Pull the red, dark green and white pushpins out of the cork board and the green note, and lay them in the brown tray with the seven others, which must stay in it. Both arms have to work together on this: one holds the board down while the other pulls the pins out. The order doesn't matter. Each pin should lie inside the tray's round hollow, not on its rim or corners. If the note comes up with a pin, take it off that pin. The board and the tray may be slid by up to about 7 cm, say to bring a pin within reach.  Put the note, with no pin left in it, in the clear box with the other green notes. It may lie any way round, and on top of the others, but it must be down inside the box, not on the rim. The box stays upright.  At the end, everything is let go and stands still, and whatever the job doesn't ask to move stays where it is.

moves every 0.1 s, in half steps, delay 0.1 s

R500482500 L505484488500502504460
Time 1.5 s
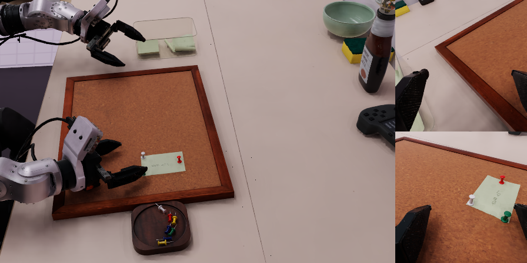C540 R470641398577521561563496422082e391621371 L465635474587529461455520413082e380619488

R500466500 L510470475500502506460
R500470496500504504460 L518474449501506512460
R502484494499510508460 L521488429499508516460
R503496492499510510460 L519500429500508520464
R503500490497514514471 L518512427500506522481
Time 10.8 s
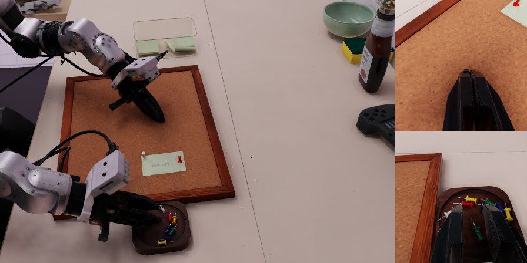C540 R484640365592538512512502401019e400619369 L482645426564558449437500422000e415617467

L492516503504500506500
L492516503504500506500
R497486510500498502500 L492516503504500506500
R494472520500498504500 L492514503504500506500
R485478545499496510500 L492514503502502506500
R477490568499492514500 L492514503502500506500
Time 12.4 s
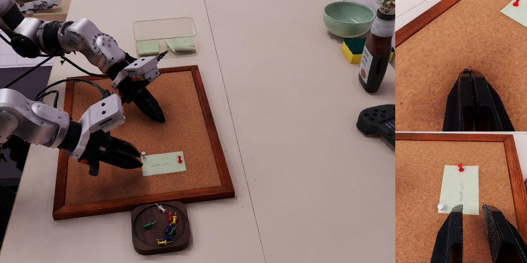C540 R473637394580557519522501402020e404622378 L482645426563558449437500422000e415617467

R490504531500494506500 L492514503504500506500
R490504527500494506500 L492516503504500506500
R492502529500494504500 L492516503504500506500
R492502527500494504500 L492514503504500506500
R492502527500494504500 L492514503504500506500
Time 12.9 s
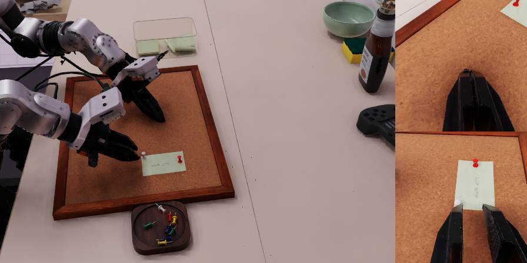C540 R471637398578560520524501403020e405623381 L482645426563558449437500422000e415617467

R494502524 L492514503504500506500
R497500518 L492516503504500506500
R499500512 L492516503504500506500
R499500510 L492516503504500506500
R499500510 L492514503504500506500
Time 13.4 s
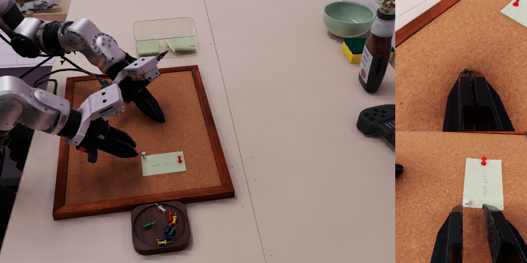C540 R471637400577561520525501403020e406623382 L482645426563558449437500422000e415617467

R499500510 L492514503504500506500
R499500508 L492514503502500506500
R500500506 L492516503504500506500
L492514503504500506500
L492514503504500506500
L492514503504500506500
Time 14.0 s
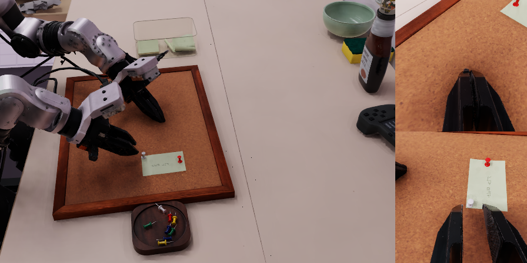C540 R471637401577561521526501403020e406623383 L482645426563558449437500422000e415617467

L492516503504500506500
L492516503504500506500
L492516503504500506500
R508512503 L490518503504500506500
R516524505 L490520505502500506500
R522528504 L490520505502500506500
R520528502 L490520503504500506500
R514520499 L488520503504502506500
R510514499 L490520503504500506500
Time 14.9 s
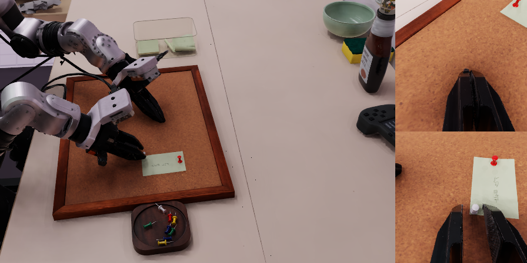C540 R474642402576561522526502404020e406623383 L482645426564557448437500422000e415617467

R506506498500502500481 L488520501504500506500
R504502496500502500481 L490520505503500508500
R500502498500500500493 L490520505503500508500
L488520503503500508500
L488520503503500508500
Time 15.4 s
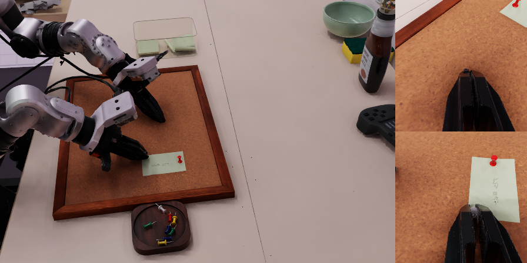C540 R475643402577561521526501403006e406623383 L482645426564557448437500422000e414617467

L490520505503500508500
R502492504 L490520505503500508500
R504484506 L488520503503500508500
R504464502 L488520503503500508500
R504444498 L490520505503500508500
R512450469503504490496 L490520505503500508500
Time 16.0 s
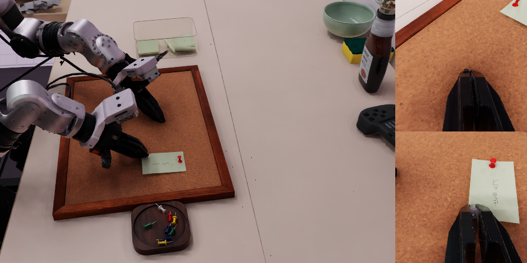C540 R476638402576561521526501403006e408622382 L482645426564557448437500422000e414617467

R517474439503508486496 L488520503503500508500
R517490435503508486496 L488520503503500508500
R521490437505508484496 L490520505503500508500
R525490432505508482496 L490520505503500508500
R526492424503510482496e477488458 L490520505503500508500
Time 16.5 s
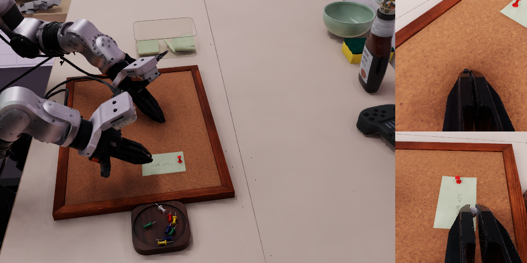C540 R479636389582554518521501402006e407621376 L482645426564557448437500422000e414617467

R526492420504510480496e479488462 L488520503503500508500
R526492426506510480496 L488520503503500508500
R523492432505510482496 L488520503503500508500
R518490443501508486496 L490520505503500508500
R514496451501508488496 L490520505503500508500
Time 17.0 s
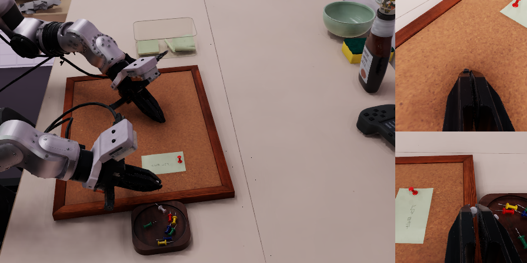C540 R484636376589543515516503401006e403619371 L482645426564557448437500422000e414617467

R511500457499508490496 L490520503503500508500
R509502461499508492496 L488520503503500508500
R507500466498506494496 L490520505503500508500
R504498472498504496496 L490520505503500508500
R502502480 L490520505503500508500
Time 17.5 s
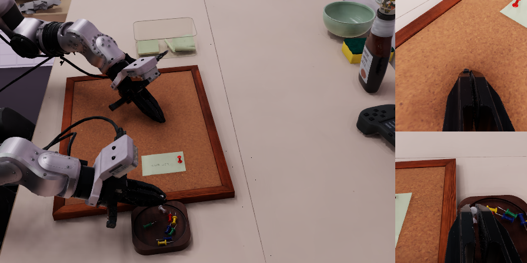C540 R486638371591539514513503401006e403619370 L482645426564557448437500422000e414617467

R501504484 L488520503503500508500
R501508486 L488520503503500508500
R501512490 L488520503503500508500
R501510490 L490520505503500508500
R501504490 L490520505503500508500
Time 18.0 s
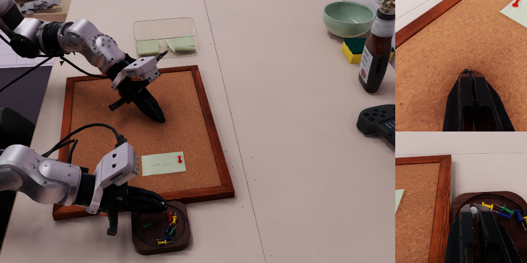C540 R486641370591539513513503401006e403619370 L482645426564557448437500422000e414617467

R501498492 L490520505503500508500
R501496492 L488520503503500508500
R499496492 L488520503503500508500
R499496492 L490520505503500508500
R499496492 L490520505503500508500
R500496494 L488520505503500508500
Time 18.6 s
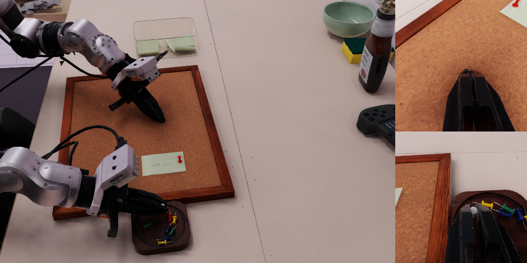C540 R486641370591539513513502401006e402619370 L482645426564557448437500422000e414617467

R500496496 L488520503503500508500
L490520503503500508500
L490520505503500508500
L490520505503500508500
L490520505503500508500
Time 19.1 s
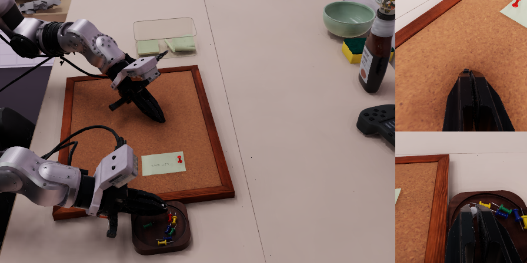C540 R486640369591539512513502401006e402619370 L482645426564557448437500422000e414617467

L488520503503500508500
R500500500500500498516 L488520503503500508500
R500502500500500500516 L490520503503500508500
R500500500500500498511 L490520505503500508500
L490520505503500508500
L490520505503500508500
L490520503503500508500
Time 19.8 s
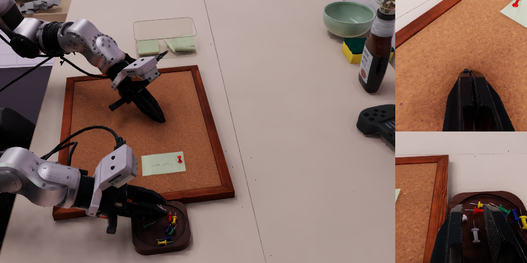C540 R486640369592538512512502401020e402619370 L482645426564557448437500422000e414617467

L488520503503500508500
R501486512500498504500 L490520505503500508500
R502472522500498506500 L490520505503500508500
R504476550499494512500 L488520505503500508500
R504490575499490518500 L488520505503500508500
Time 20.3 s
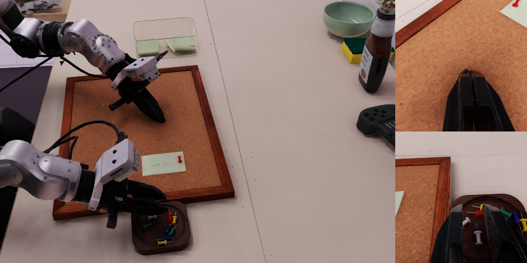C540 R486637372590541512513501401020e404619371 L482645426564557448437500422000e415617467

R502502582496488520500 L488520503503500508500
R500508582496488522500 L488520503503500508500
R498508574496488520500 L488520505503500508500
R499506566499490516500 L490520505503500508500
R498506554499490514500 L488520505503500508500
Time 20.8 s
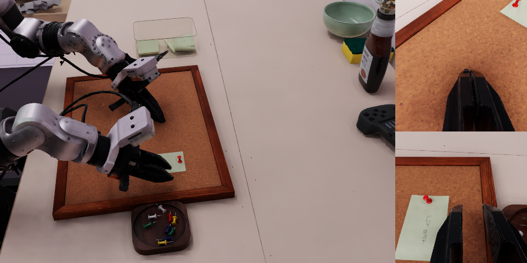C540 R487637387583553517520500402020e411618375 L482645426564557448437500422000e415617467

R499504544499492512500 L488520503503500508500
R499504538497494510500 L488520503503500508500
R499504534499494508500 L488522505503500508500
R500504528500494506500 L490520505503500508500
R500502524500496506500 L490520503503500508500
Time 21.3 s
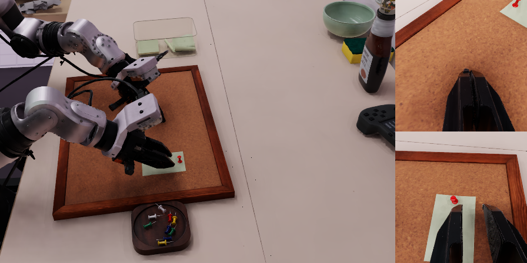C540 R487637394579558519523501403020e415618378 L482645426564557448437500422000e415617467

R500502526500496506500 L488520503503500508500
R500500526500496506500 L488520505503500508500
R500502522500496504500 L490520505503500508500
R501500516 L490520505503500508500
R499500512 L488520503503500508500
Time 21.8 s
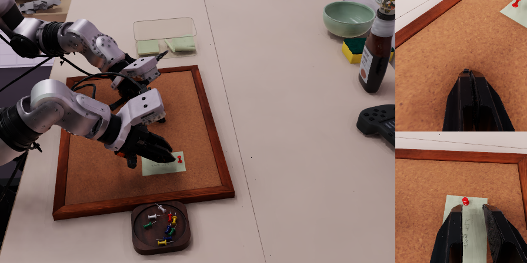C540 R487638397577561520524501403020e417617380 L482645426564557448437500422000e415617467

R501498510 L488520503503500508500
R501498510 L490520503503500508500
R501498510 L490520505503500508500
R501496508 L490520505503500508500
R502498506 L490520505503500508500
R500498504 L488520503503500508500
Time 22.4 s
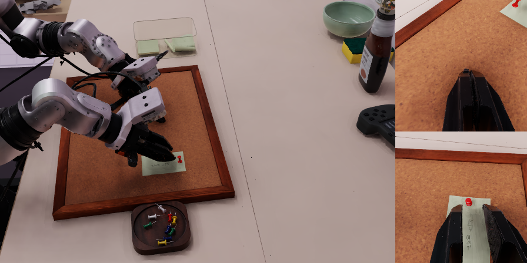C540 R487638398577561520525501403020e417617380 L482645426564557448437500422000e415617467

L488520503503500508500
L490520505503500508500
L490520505503500508500
L488520505503500508500
L490520505503500508500
R508510503 L488520503503500508500
R516520505 L488520503503500508500
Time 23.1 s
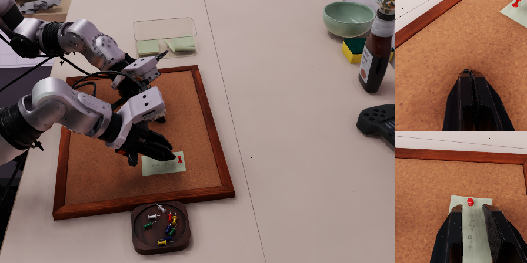C540 R487638398576561521526501403020e418617381 L482645426564557448437500422000e415617467

R522528506 L490520505503500508500
R522528504 L490520505503500508500
R516520501 L488520503503500508500
R510514501 L488520503503500508500
R506508500498500500480 L490520505503500508500
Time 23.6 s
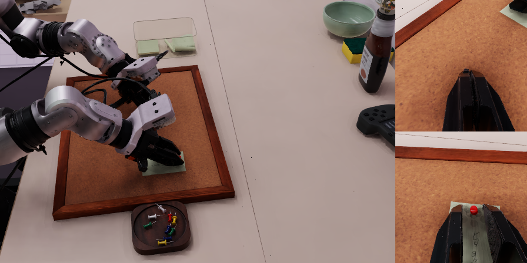C540 R491643400576561521525502403020e419617381 L482645426564557448437500422000e415617467

R504504498498500500480 L490520505503500508500
R500502500500500500492 L488520505503500508500
R500502500500498500494 L488520503503500508500
R500502502500498500494 L488520503503500508500
R500502502500500500494 L488520505503500508500
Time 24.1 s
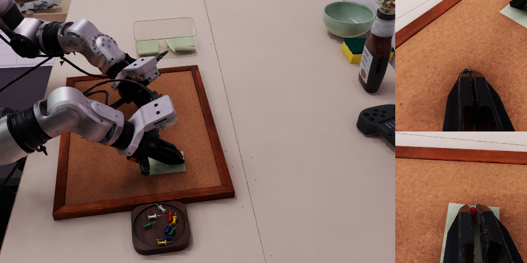C540 R491643399576561521526501403007e419616382 L482645426564557448437500422000e415617467

R502492504 L490520505503500508500
R504482506 L488520505503500508500
R502462500 L488520503503500508500
R501442492502500496494 L488520503503500508500
R495452462503502490494 L488522505503500508500
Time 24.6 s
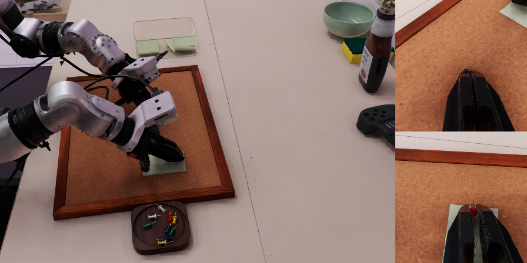C540 R491638399576561520525501403007e419616381 L482645426564557448437500422000e415617467

R487474435503506486494 L488520505503500508500
R484490427503508486494 L488520505503500508500
R488486427505508482494 L488522505503500508500
R490484423506508480494 L488522503503500508500
R488486417504508480494 L488522503503500508500
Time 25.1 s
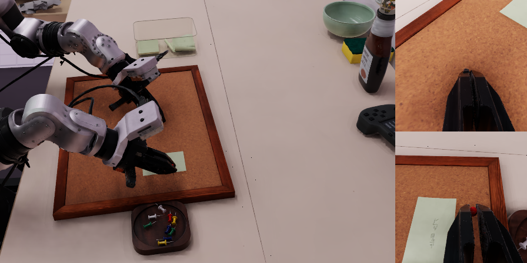C540 R488637384582554517520501402007e413617374 L482645426564557448437500422000e415617467

R494486447503506486494 L488520505503500508500
R494488445503506486494 L488520505503500508500
R489492435503506486494 L488520505503500508500
R486496423503508486494 L488522505503500508500
R491492439503508488494 L488522503503500508500
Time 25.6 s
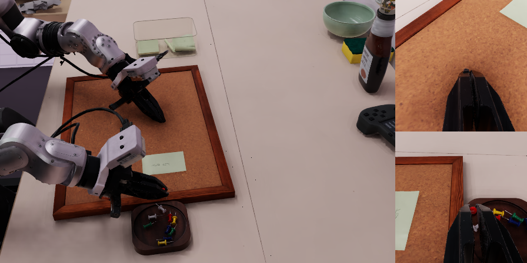C540 R485636371588545515516501401007e406617369 L482645426564557448437500422000e415617467

R494494449503506488494 L488520503503500508500
R492500453501506490495 L488520505503500508500
R491502455501506492495 L488520505503500508500
R493502461498506494495 L488520505503500508500
R494500467498504496495 L488522505503500508500
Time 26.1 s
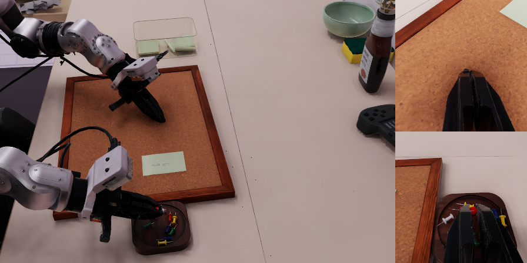C540 R484637364591539513513503401007e402617367 L482645426564557448437500422000e415617467

R496506478 L488522505503500508500
R495510482 L488522503503500508500
R497514486 L488520503503500508500
R495518488 L488520505503500508500
R495518490 L488520505503500508500
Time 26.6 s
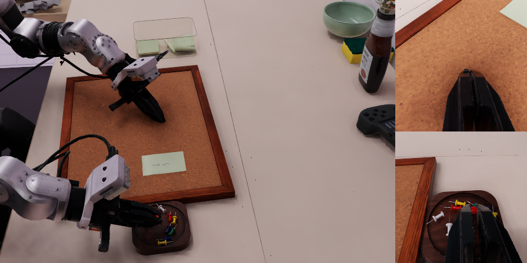C540 R484639362592538513513503401006e401617367 L482645426564557448437500422000e414617467

R497510490 L488520505503500508500
R497506490 L488522503503500508500
R495502490 L488522503503500508500
R497500492 L488522505503500508500
R497500492 L488520505503500508500
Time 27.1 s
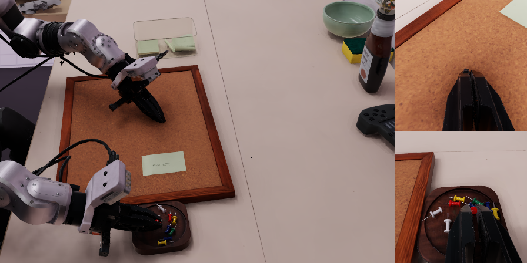C540 R484640362592538513513503401006e401617367 L482645426564557448437500422000e414617467

R497500492 L488520505503500508500
R497500492 L488520503503500508500
R498498494 L488520503503500508500
R498498494 L488522505503500508500
R500498496 L488522505503500508500
L488522505503500508500
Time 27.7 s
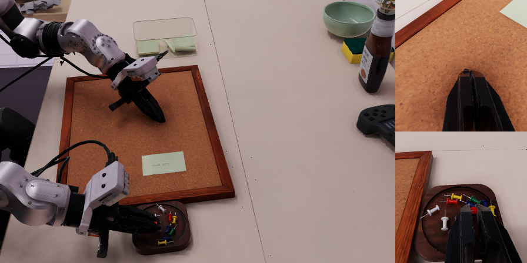C540 R484641361592538512512502401006e401617367 L482645426564557448437500422000e415617467

L488520505503500508500
L488520505503500508500
R500500500500500500516 L492500503503500508500
R500500500500500500516 L494478502503500508500
R497486510500500502540 L494464504508504503530
R497472518500500504540 L500448504509508493530
R489478545499500510530 L502444500511514481520
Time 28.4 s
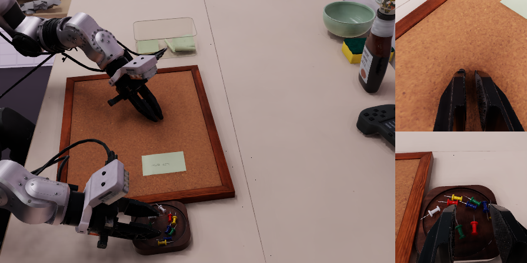C540 R484638362591539512512500401050e401618367 L480644429560564452437502423026e416616468

R483494569499500514512 L502448496516518475500
R482502575499498514500 L500460496516518475500
R480508579499498516500 L502464498516516473500
R480508583499498518500 L502464498516518473500
R480508583499496518500 L502466498514518473500
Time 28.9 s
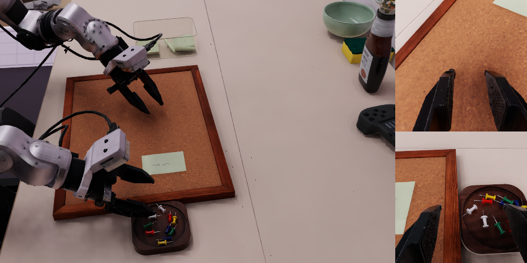C540 R480637376587548510511500401062e402620372 L479640431562563453429520432029e416614473

R480510583497496518500 L500466498516518473500
R477512587497496518500 L500466498516518473500
R478510583497496518500 L500468500514518475500
R481508571497496516500 L498466500516520471500
R481510565497496514500 L496464502521522467500
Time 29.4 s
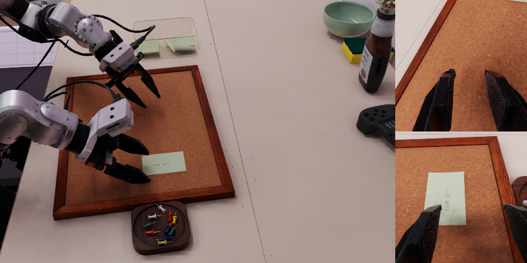C540 R477637392581557510513500401062e406622380 L478638434565561455426538445029e416613479

R487508543497496510500 L494464502525524466500
R492504523498496506500 L494462502525526466500
R495502510 L494462502525526466500
R497502512 L496460502525526464500
R499500512 L496458498523528464500
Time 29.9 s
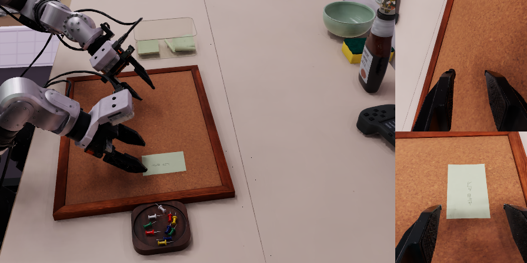C540 R475638396579561510513499401062e408623384 L475635438569558457428562468029e414609487

R499502512 L496458500523528464500
R497502510 L496458500523528464500
R498502506 L496458500525526464500
L496458500525526466500
L496458502525526466500
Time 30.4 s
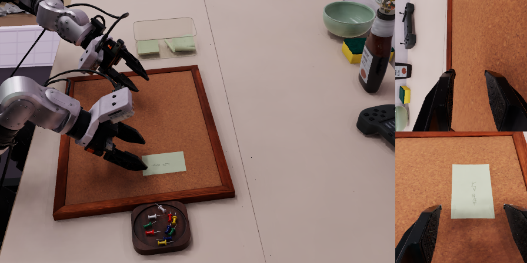C540 R475638398578561511515499401062e408623384 L474631442573553456439579495029e412604494

Re499498488 L494460502525526466500
Re499498486 L492460499525528464500
R500500506 L492460499525528464500
R500502504 L494462500523526468500
L496466494516520475500
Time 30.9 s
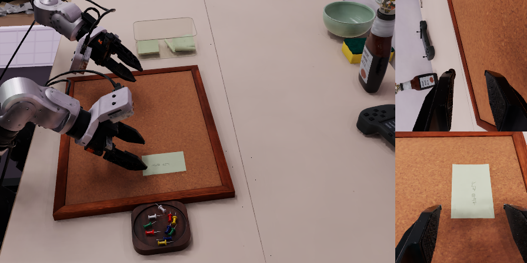C540 R475638398578561511515499401062e408623383 L472627446575548454457588521029e410598500

L496468494514518477500
L498468498514518475500
L498468500516518475500
L496468496514518477500
L498470496514518479500
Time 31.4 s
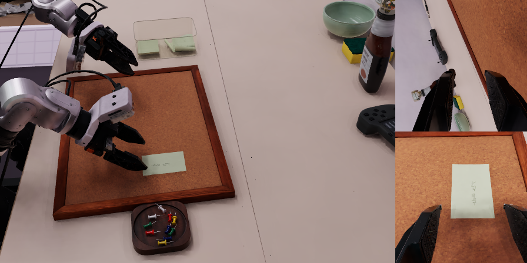C540 R475638397579561511515499401062e408622383 L471625447576545452471589536029e409595503

L500474494507512485500
Re499498488 L503476492503508488500
Re499498488 L505478492501506492500
L505480492499504492500
R500500504 L505480492498504494500
